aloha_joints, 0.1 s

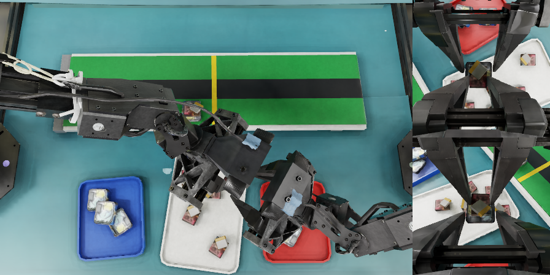R joints 26 8 42 95 -43 -54, -45 -61 92, 42 69 -59, 86 -52 1, 42. L joints 3 17 10 150 -38 -127, -32 -39 105, -27 -46 -84, -86 50 0, 25. Camera -133 0 685, 28 0 -96, 0 -100 0
[0.046, 0.304, 0.181, 2.626, -0.666, -2.216, 0.38, 0.455, 0.137, 0.727, 1.654, -0.747, -0.946, 0.64]

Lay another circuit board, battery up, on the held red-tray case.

[0.046, 0.301, 0.180, 2.627, -0.663, -2.217, 0.00, 0.455, 0.137, 0.727, 1.654, -0.747, -0.946, 0.00]
